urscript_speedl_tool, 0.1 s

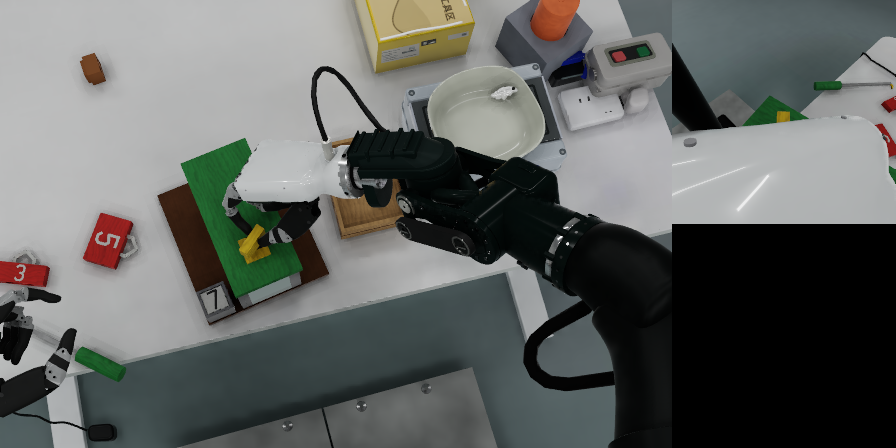R -94 922 265, -45 60 -66, -84 -5 54, 10, tips -26 128 157, -33 164 176, -33 125 126, -53 131 115, -72 137 105. L -280 858 161, 87 15 48, -37 -45 81, 30, tips 29 117 194, 31 184 204, 39 130 153, 60 135 147, 81 139 140. Camera 1118, 0 96 29, 100 0 0

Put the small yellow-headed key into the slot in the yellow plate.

speedl(in_tool([-0.002, 0.003, -0.008, -0.04, -0.10, 0.03]), a=5) # right
rq_move(199) # right
set_thumb([0.000, 0.000, 0.000]) # right
set_index([0.001, 0.030, 0.006]) # right
set_middle([0.000, 0.000, 0.000]) # right
set_ring([0.000, 0.000, 0.000]) # right
set_little([0.000, 0.000, 0.000]) # right
speedl(in_tool([0.000, 0.000, 0.000, 0.00, 0.00, 0.00]), a=5) # left
rq_move(158) # left
set_thumb([0.000, 0.000, 0.000]) # left
set_index([0.000, 0.000, 0.000]) # left
set_middle([0.000, 0.000, 0.000]) # left
set_ring([0.000, 0.000, 0.000]) # left
set_little([0.000, 0.000, 0.000]) # left
